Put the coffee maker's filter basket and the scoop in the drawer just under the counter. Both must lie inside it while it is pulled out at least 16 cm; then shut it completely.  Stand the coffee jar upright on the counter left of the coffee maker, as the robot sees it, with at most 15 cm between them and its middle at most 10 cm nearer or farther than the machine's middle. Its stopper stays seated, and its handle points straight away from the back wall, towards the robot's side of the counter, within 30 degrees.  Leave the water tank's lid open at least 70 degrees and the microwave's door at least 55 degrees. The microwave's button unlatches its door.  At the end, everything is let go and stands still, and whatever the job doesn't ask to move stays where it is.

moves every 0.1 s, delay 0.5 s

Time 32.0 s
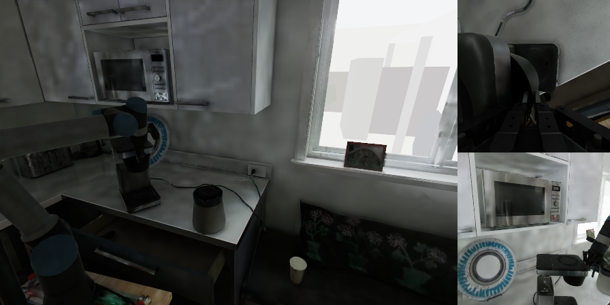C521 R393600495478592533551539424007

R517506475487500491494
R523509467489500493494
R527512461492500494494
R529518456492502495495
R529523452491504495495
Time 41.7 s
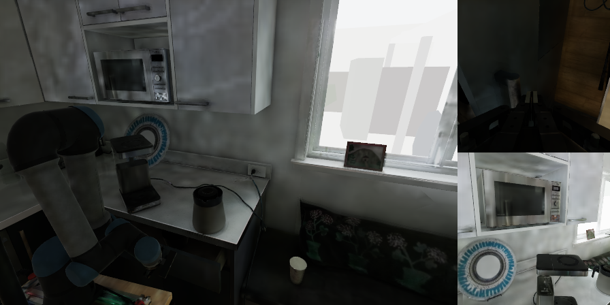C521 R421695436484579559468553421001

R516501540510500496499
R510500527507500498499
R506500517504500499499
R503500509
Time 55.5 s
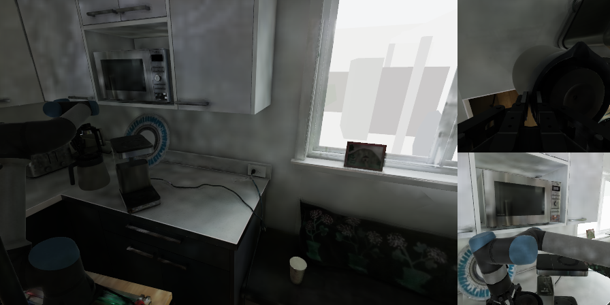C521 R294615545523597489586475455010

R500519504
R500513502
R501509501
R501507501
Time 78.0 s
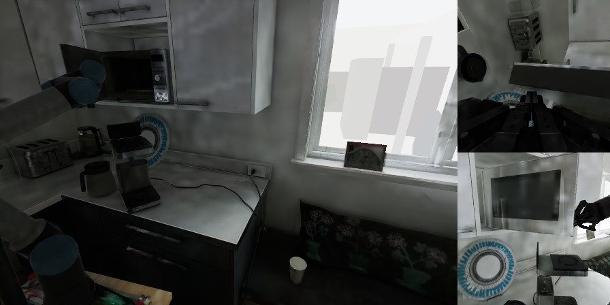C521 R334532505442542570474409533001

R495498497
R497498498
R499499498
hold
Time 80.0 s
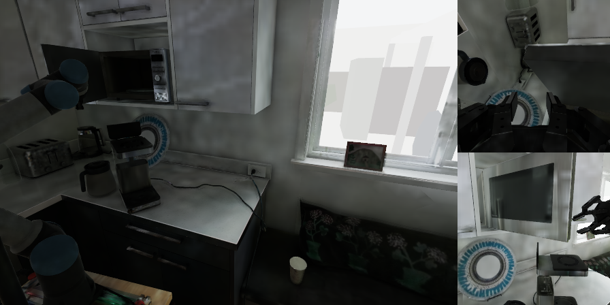C521 R336531496446541574477409533047

R504497498
R502498500
R501499500
R501499501
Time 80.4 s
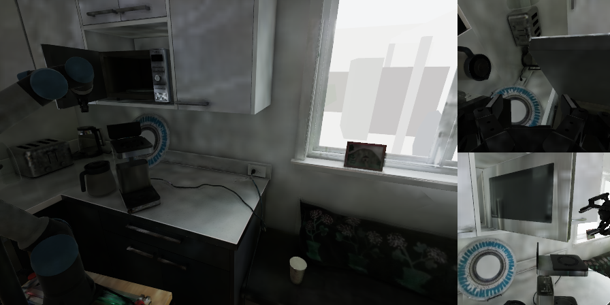C521 R341530493446541574477409534079

hold
hold
hold
hold
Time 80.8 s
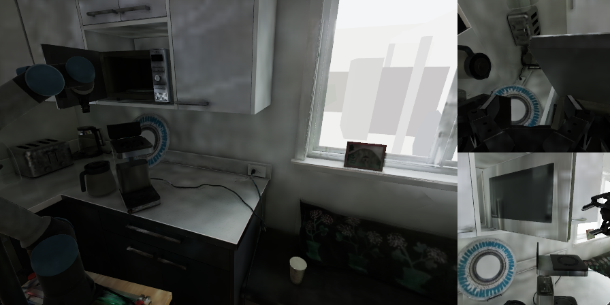C521 R343529493446540574477408533085

hold
hold
hold
hold
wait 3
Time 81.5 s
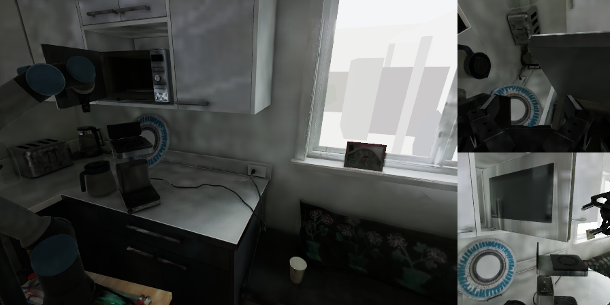C521 R343529493446540574477408533085

hold
hold
hold
hold
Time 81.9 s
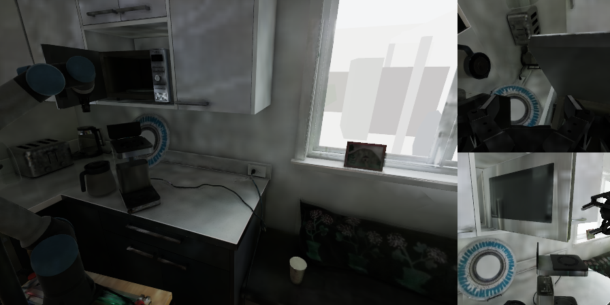C521 R343529493446540574477408533085

hold
hold
hold
hold
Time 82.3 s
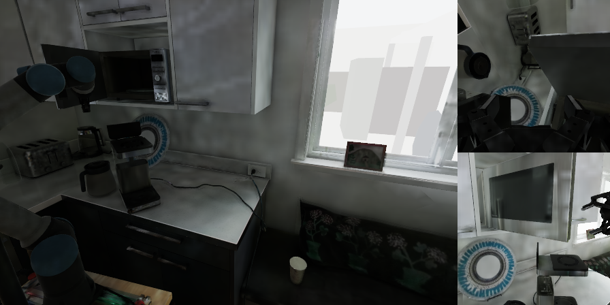C521 R343529493446540574477408533085

done
